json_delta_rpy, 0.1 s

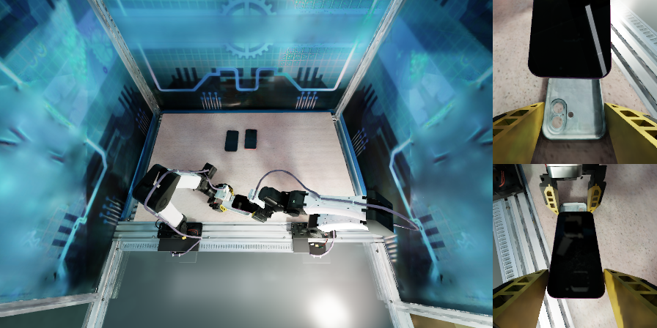R 91 -49 89, 21 53 -82, 94 -35 1, 71. L 141 93 13, -25 -69 -68, -94 33 1, 74. Camera -191 -5 972, 50 1 -87, 0 -100 -1

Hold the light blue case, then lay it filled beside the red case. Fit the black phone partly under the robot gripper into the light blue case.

{"right": {"position": {"x": 0.3, "y": 1.1, "z": -2.5}, "rotation": {"roll": 0.1, "pitch": 0.2, "yaw": 0.4}, "grip": 0.69}, "left": {"grip": 0.35}}
